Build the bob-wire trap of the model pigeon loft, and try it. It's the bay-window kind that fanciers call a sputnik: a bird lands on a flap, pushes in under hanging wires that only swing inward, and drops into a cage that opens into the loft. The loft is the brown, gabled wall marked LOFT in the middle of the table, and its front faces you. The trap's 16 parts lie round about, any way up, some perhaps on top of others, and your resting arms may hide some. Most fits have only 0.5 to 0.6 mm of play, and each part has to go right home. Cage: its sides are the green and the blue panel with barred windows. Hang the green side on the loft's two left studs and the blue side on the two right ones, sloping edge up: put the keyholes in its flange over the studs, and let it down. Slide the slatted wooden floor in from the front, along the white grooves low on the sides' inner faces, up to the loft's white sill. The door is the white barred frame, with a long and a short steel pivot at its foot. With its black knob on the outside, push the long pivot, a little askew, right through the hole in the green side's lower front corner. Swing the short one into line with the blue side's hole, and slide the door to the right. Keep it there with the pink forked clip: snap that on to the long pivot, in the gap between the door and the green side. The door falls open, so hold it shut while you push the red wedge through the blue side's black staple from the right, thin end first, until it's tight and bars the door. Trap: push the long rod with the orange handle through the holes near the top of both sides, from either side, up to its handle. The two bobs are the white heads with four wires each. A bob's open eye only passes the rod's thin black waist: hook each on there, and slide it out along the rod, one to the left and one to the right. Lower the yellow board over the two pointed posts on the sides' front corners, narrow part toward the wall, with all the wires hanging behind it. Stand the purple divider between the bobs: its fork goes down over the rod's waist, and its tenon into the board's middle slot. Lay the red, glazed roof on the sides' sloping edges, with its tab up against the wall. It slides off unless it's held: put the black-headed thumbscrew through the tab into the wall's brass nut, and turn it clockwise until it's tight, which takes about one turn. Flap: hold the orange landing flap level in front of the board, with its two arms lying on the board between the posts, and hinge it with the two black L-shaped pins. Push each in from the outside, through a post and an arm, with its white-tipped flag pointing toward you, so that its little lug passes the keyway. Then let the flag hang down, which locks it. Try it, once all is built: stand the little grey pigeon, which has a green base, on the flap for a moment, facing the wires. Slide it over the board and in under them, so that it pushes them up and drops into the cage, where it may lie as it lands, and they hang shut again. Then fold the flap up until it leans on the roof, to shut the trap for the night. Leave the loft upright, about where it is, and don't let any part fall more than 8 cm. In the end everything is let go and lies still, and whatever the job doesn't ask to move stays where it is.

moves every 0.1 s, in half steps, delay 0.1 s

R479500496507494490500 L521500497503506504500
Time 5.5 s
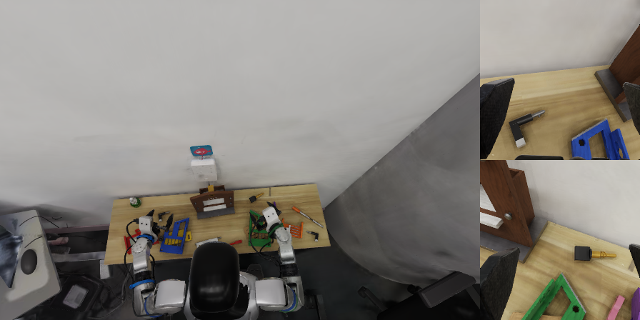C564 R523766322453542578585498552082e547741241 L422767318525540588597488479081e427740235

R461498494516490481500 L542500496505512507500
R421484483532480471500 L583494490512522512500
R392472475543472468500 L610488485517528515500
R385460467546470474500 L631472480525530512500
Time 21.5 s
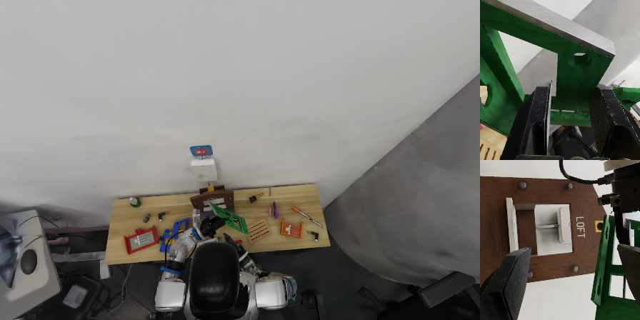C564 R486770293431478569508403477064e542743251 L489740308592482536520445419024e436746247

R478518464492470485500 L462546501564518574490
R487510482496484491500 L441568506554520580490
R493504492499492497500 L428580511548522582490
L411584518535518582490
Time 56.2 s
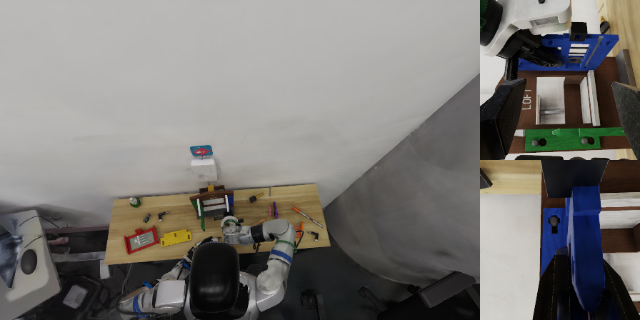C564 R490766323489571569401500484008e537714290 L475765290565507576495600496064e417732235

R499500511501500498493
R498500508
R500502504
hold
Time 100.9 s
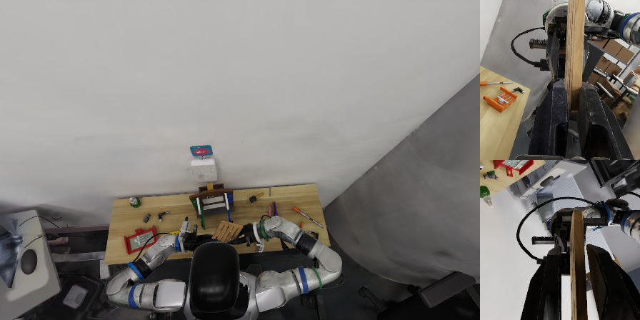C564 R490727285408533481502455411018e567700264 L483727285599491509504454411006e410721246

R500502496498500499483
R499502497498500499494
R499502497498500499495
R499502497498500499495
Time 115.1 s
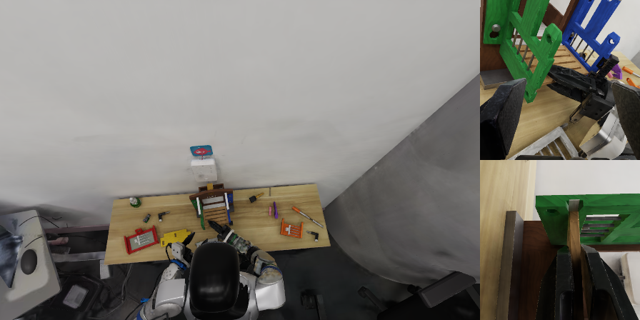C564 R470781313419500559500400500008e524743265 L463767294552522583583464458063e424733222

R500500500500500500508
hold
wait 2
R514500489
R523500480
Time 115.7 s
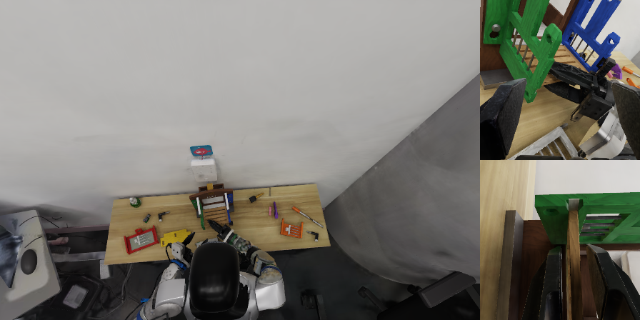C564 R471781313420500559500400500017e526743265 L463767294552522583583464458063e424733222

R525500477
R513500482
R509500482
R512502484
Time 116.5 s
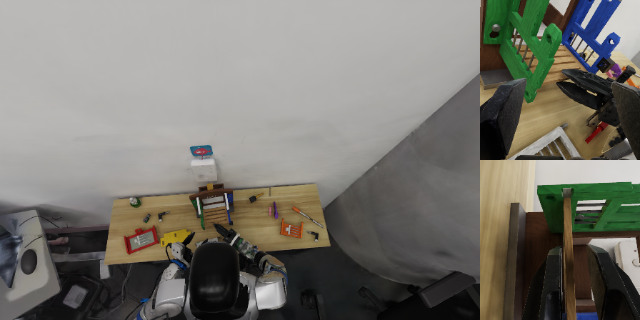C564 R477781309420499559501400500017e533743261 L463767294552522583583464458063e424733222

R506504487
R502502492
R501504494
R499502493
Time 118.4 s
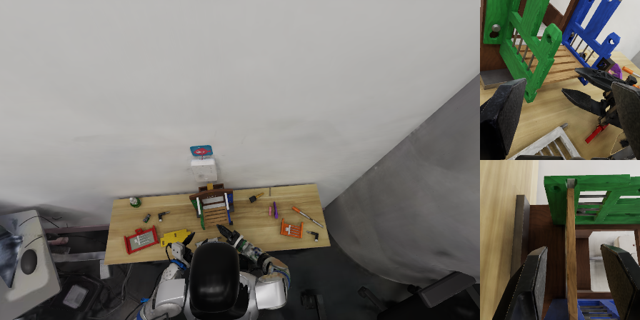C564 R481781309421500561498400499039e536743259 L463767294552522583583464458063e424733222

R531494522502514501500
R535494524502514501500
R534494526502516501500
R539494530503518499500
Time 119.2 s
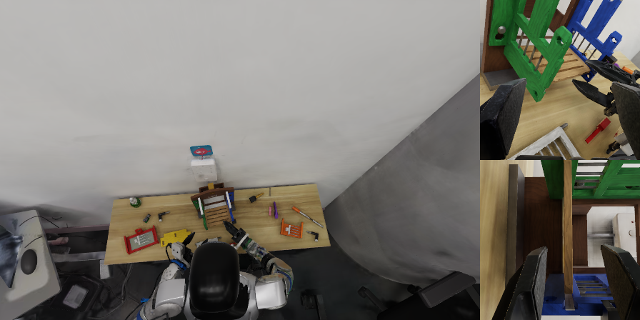C564 R488780313427500569498400498039e539743259 L463767294552522583583464458063e424733222

R555496538504522496500
R556496539504522496500
R558496540504522496500
R563494545505524494500
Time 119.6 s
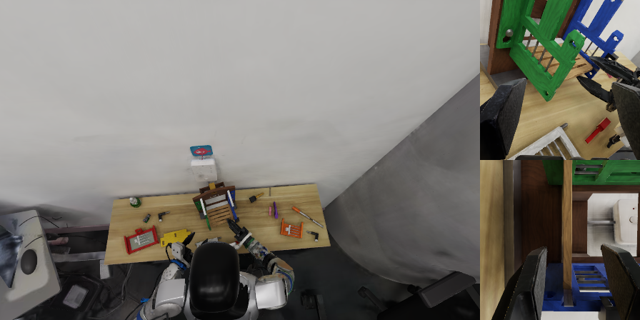C564 R492780314430500572498400498040e539742258 L463767294552522583583464458063e424733222

R566494546507526495500
R575490546508528493500
R580486546508528493500
R581480545510528494500
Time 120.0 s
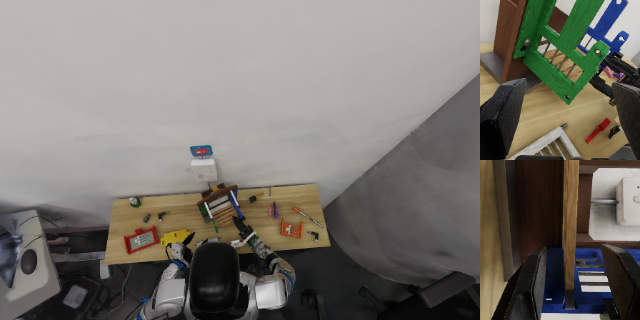C564 R499780318437501577496400497040e541742258 L463767294552522583583464458063e424733222

R584478546510530494500
R589476546513532493500
R590476545513532493500
R590476543513530491500
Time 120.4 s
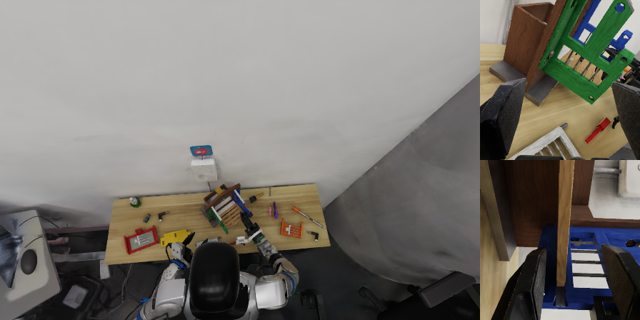C564 R508778322445499584494400495040e543741258 L463767294552522583583464458063e424733222

R591478541511530492500
R598474540512532490500
R606470539512534490500
R636458541517544488500
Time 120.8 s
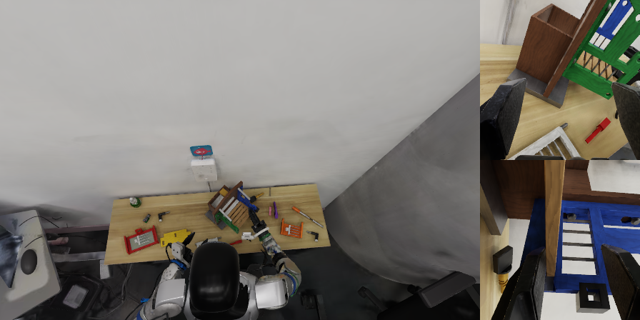C564 R519777326456499590490401494040e547739257 L463767294552522583583464458063e424733222

R664442548522552487500
R683422546528558485500
R698404542534560481500
R688396531531556482500
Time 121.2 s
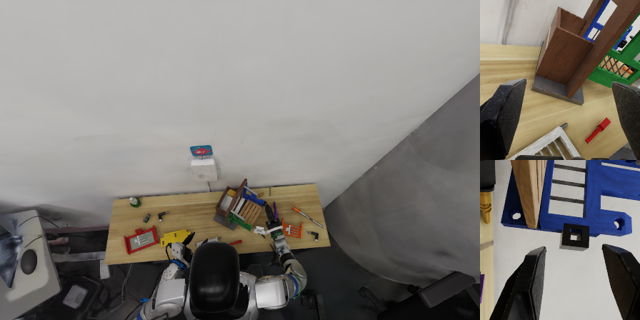C564 R548766332484489598476404486041e552736255 L463767294552522583583464458063e424733222

R643420509521546495500
R645410501521548493500
R651402497521548488500
R640396489521546490500
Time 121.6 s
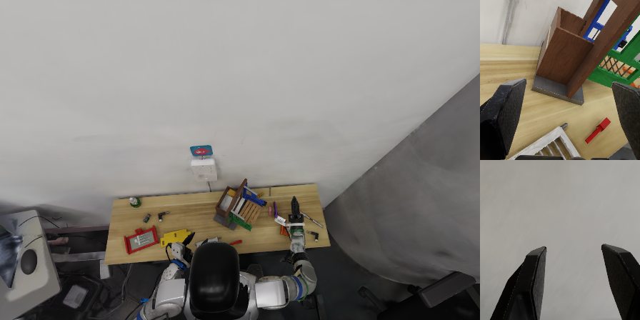C564 R568754332505481598467407483041e557732253 L463767294552522583583464458063e424733222

R629396484519544494500
R604408485508538502500
R579430486496534512500
R527494491474522525500
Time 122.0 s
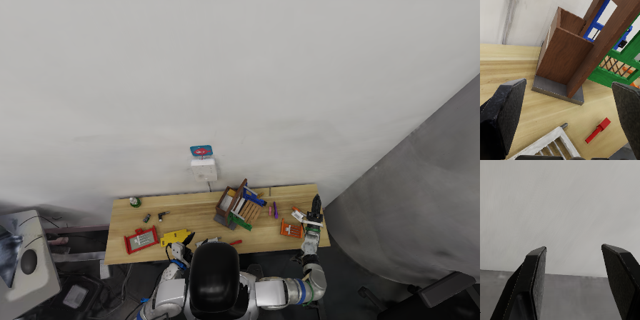C564 R585742328527482595465407492041e562726249 L463767294552522583583464458063e424733222

R479550498458512539500
R446592500444506546500
R435614497437504545500
R441624489431510544500
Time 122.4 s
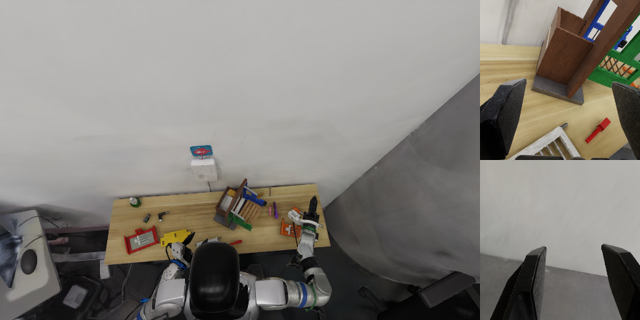C564 R576759328530523593491404527041e563725248 L463767294552522583583464458063e424733222

R451622487429518545500
R470608480429530545500
R487594476429540545500
R508568470439544541500
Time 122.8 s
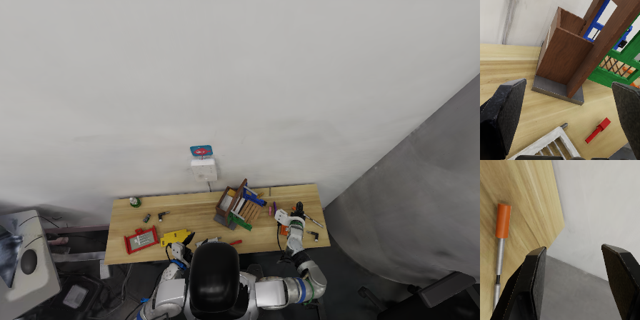C564 R568778325530567568522426563041e561727255 L463767294552522583583464458063e424733222

R514550467447546539500
R515528474463538530500
R510514485475532523500
R511504492488520514500
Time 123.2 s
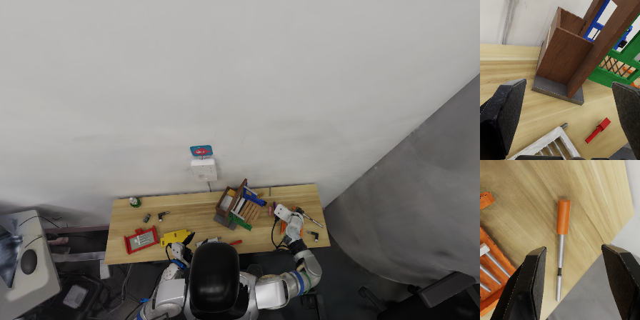C564 R569784321528585545545447572041e559727260 L463767294552522583583464458063e424733222

R509496500496512507500
R510490507504506502500
R512488508504504500500
R511488510504504500500
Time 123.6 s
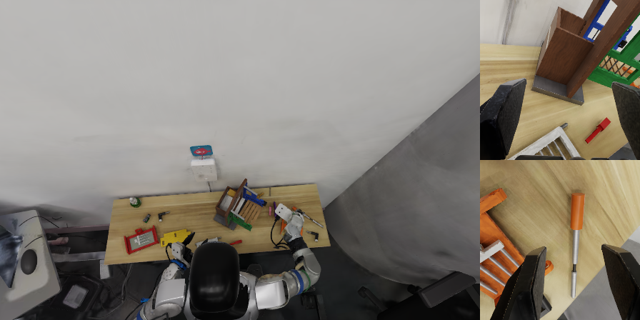C564 R568785320527587542549450572041e558727261 L463767294552522583583464458063e424733222

R509488509
R510490507
R505492507
R503496504
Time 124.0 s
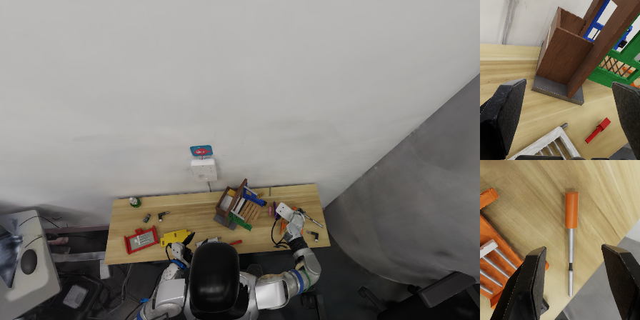C564 R570784320528586542550449570041e559727262 L463767294552522583583464458063e424733222

hold
hold
hold
R495496502498486495484 L483492494
R492494503498472490484 L465484489501498498500
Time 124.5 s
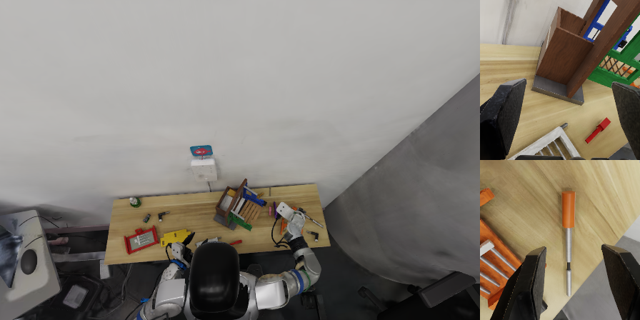C564 R570783321527586543547449572030e560726261 L461767293552523582583464458063e423730221

R480492504495446482491 L437462482503496495500
R466494501493428479500 L419442482506494492500
R451492496491414478500 L419430482511496492500
R444492492491408478500 L427426486513498491500
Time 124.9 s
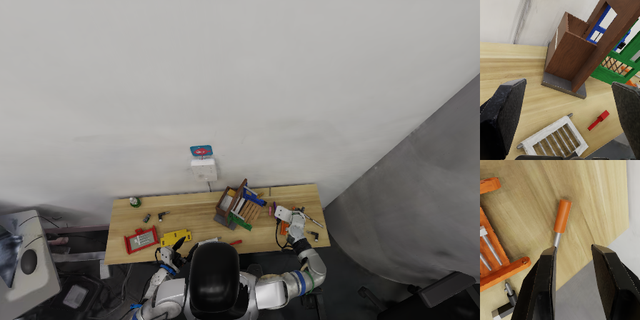C564 R566780322520584550515447583025e563721260 L450761288552521583582461459063e419724218

R431490486491406482500 L446436491513500493500
R426486483492406485500 L461448494511502496500
R414478480495404488500 L477466502509500500500
R414470480498404490500 L487482503
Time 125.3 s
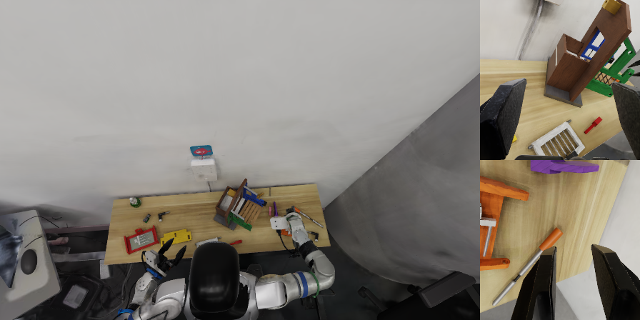C564 R556776321500585553463450579025e566713259 L443752286553515583581461456063e416716216

R408462479501404494500 L494492504
R408458474501406494500 L495496502
R407456467503406495500 L495498502
R410454462503406495500 L495498502
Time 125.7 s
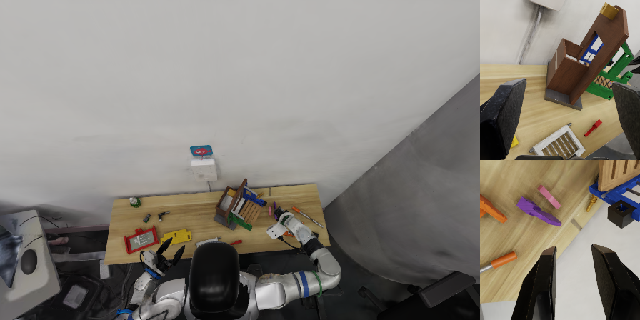C564 R540767319473583549425450544025e568706260 L443751286553514584581462455063e416715216

R416456454502406492500 L496498503
R421458447501406489500
R435464447504408484500
R442470446503410481500
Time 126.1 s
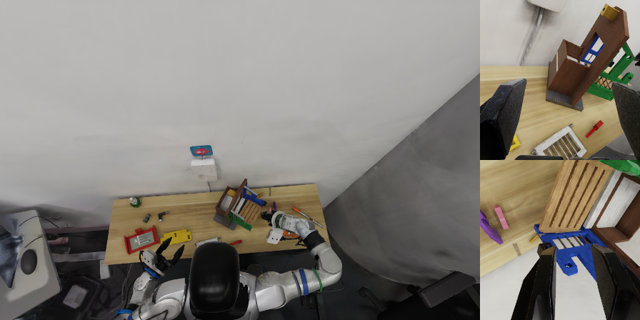C564 R524756312454584529411455487025e566701264 L443751286553514584581462455063e416715216

R452478452504412473500
R460482455506414470500
R470490467512418463500
R475494474515420461500
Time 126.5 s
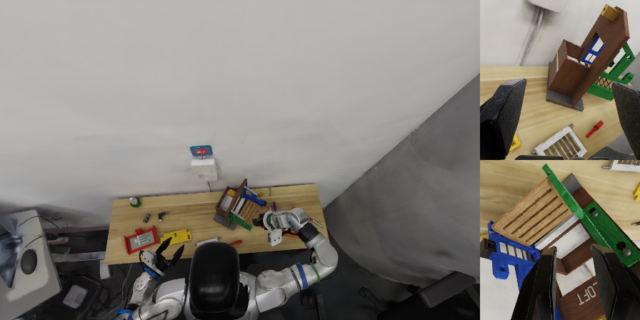C564 R516752306457589514422470445025e563701271 L443751286553514584581462456063e416715216

R482500487518430460500
R487502494520438461500
R490502502517456470500
R494502504514468476500
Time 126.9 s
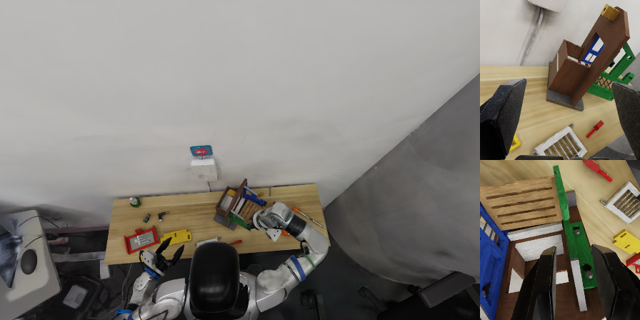C564 R511751305471595511446493416025e558700278 L443751286553514584581462456063e416715216

R496504503506484487500e487484513
R497504501503492495500e495486506
R501506498
R499506497
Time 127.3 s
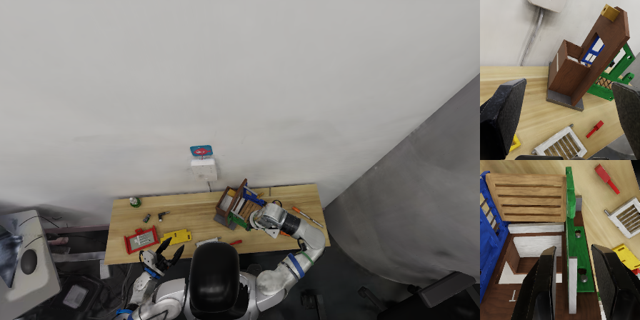C564 R511751305476596512452499412025e556698280 L443751286553514584581462456063e416715216

hold
R500504500
hold
hold
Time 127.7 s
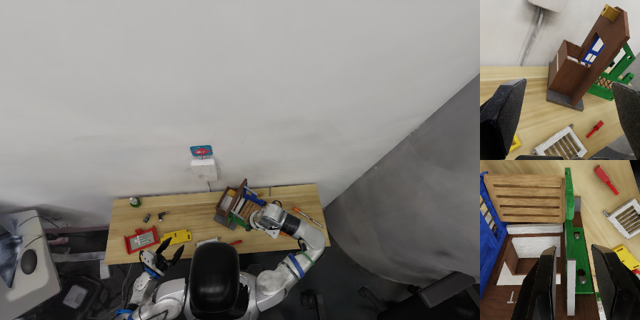C564 R511751305476596512453499412025e556698280 L443751286553514584581462456063e416715216

hold
hold
R494518504
R490536506
R488550510
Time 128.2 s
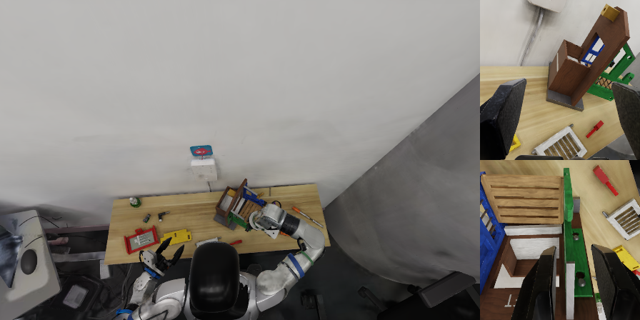C564 R510754305475596511453498412025e555700281 L443751286553514584581462456063e416715216

R489550513502502496500
R492534512
R496528512e492504507
R497528510e493502505
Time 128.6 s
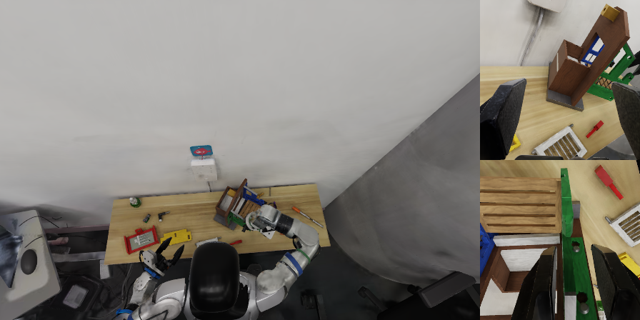C564 R508762306477597511452498412025e553705283 L443751286553514584581462456063e416715216

R495522506
R495518506
R496516504
R496518504
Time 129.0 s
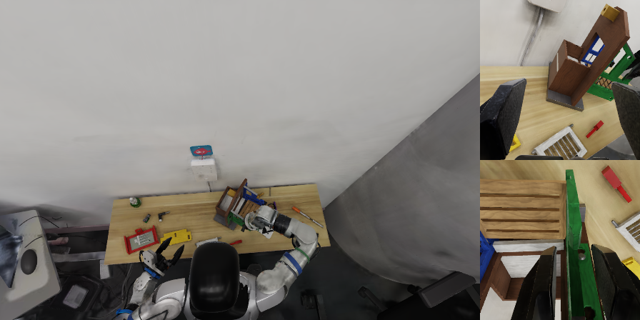C564 R507765307477597512452499412025e552705283 L443751286553514584581462456063e416715216

R498512504
R498510504
R496512503
R496514503
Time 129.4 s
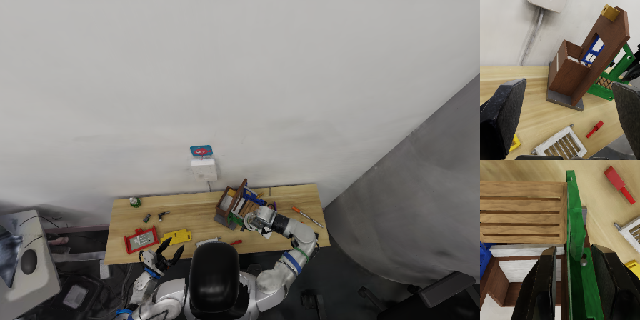C564 R507768307477597512452499412025e551707284 L443751286553514584581462456063e416715216

R496512503
R499506502
Re499490502
R500500500500498500476e501488503
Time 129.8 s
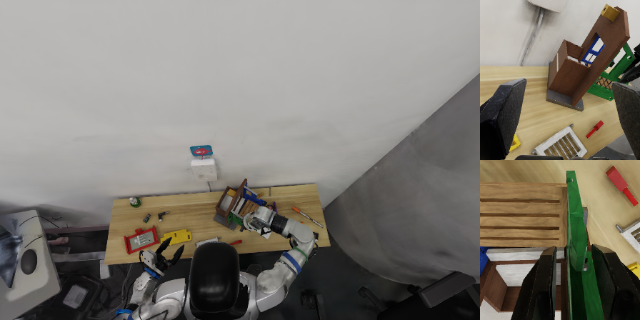C564 R507770308477597512452500412018e551708284 L443751286553514584581462456063e416715216

R500498500500500500476
R498498499499500502489
R500498500500500500493
R500498500500500500493
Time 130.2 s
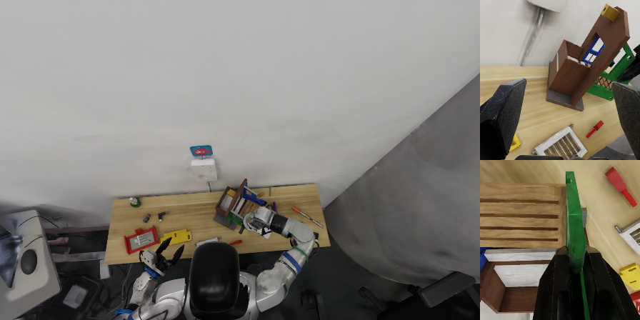C564 R507770307477597511453499412008e551707284 L443751286553514584581462456063e416715216

R499498502500500500493
hold
hold
hold
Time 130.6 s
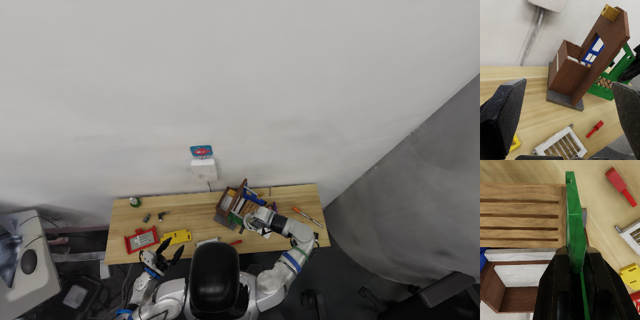C564 R507770307477597511452499412008e550707284 L443751286553514584581462456063e416715216

hold
R491498496500506500493
R481500488500512500493
R472500484500516500493
R466500483499518502493
R462500483498518504493
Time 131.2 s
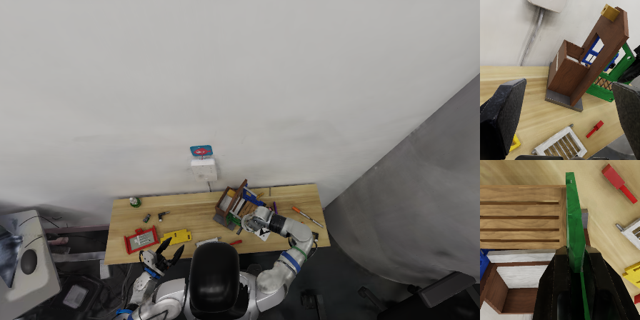C564 R504770306480597514445501416008e549709285 L443751286553514584581462456063e416715216

R458500486497520505493
R454500488497520505493
R453500492499522506493
R455500496500522504493
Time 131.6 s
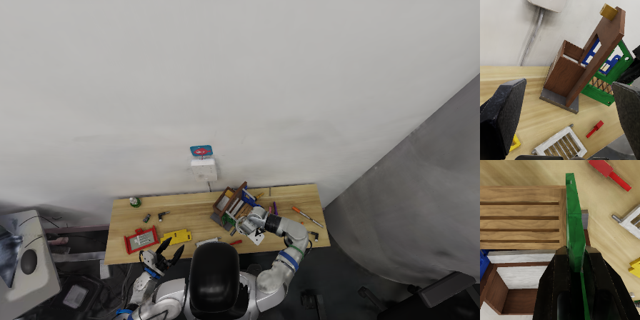C564 R498770304482597516435500424008e545711287 L443751286553514584581462456063e416715216

R456500498500522504493
R456500498500522504493
R456500498500522504493
R469500500500516504493
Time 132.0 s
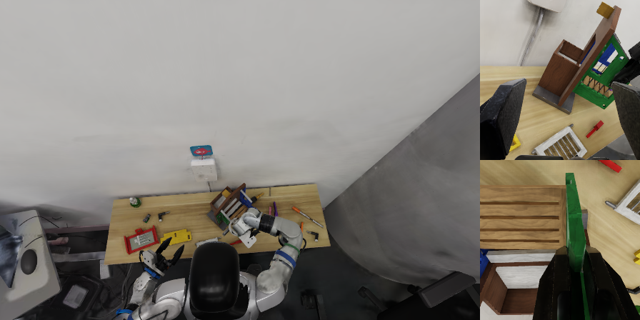C564 R493770304484597517428500431008e542713288 L443751286553514584581462456063e416715216

R469500500500514504493
R470500498500512504493
R469500500500514504493
R476500499500510504493
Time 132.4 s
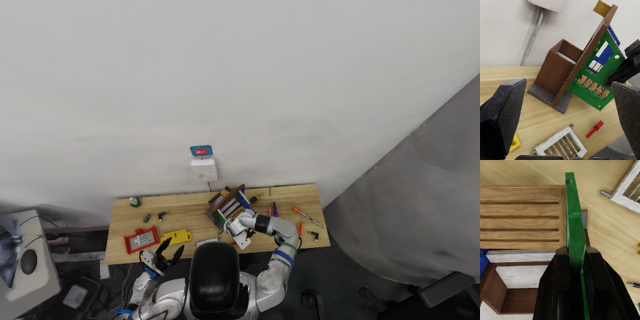C564 R490770304485597519423500436008e539715289 L443751286553514584581462456063e416715216

R476500499500510504493
R476500499500510504493
R473500500500512504493
R476500499501512503493
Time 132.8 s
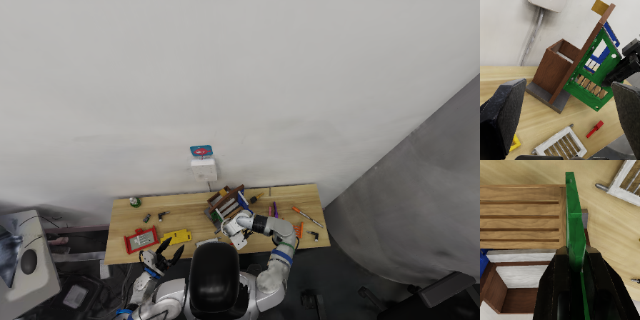C564 R487770305486597520420500440008e537716289 L443751286553514584581462456063e416715216

R480500499501508503493
R486500497
R490500497
R490500497
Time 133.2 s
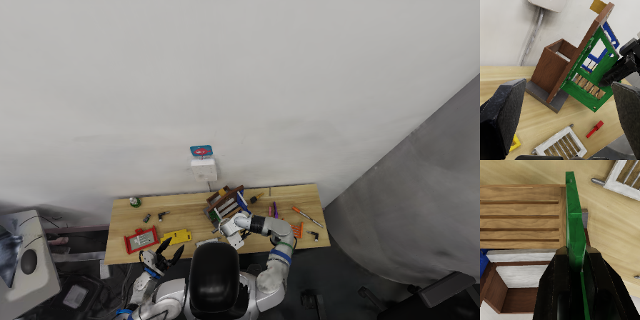C564 R486770305486597520418500442008e536716289 L443751286553514584581462456063e416715216

R490500497
R490500497
R490500497
R492500498
R492500498
R493500496
R493500496
R493500496
R493500496
R493500496
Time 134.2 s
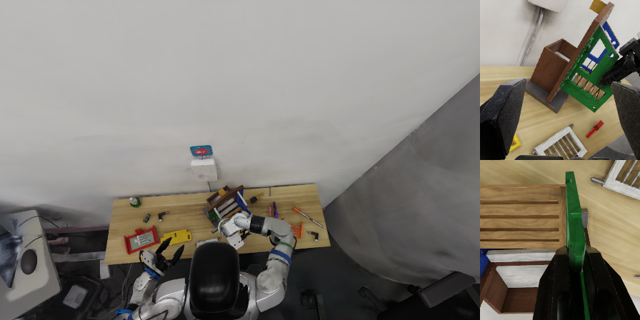C564 R486770305486597521418500443008e535716289 L443751286553514584581462456063e416715216

R495500497
R495500497
R495500497
R495500497
R495500497
R495500497
R495500497
R496500498
R496500498
R495500497
R484500501499508502493
R475500505500516500493
R465500507500522500493
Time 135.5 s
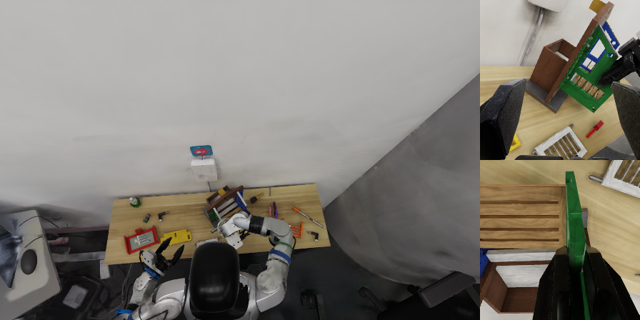C564 R483770305487597522415500448008e532717289 L443751286553514584581462456063e416715216

R464500509498522499493
R465500512498524499493
R464500509498524499493
R468500511500524500493
